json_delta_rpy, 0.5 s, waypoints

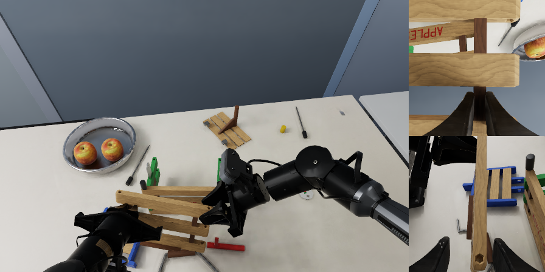R 238 -20 228, -2 82 -57, 93 -19 -32, 37. L 266 139 206, 77 -14 -63, 25 97 8, 11. Camera 0 7 746, 65 -7 -76, -10 -99 0

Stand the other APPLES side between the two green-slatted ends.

{"right": {"position": {"x": 4.6, "y": 15.5, "z": -10.9}, "rotation": {"roll": 0.0, "pitch": -0.7, "yaw": -1.1}, "grip": 0.36}, "left": {"position": {"x": -0.1, "y": -0.1, "z": 0.0}, "rotation": {"roll": 0.0, "pitch": -0.1, "yaw": 0.0}, "grip": 0.00}}
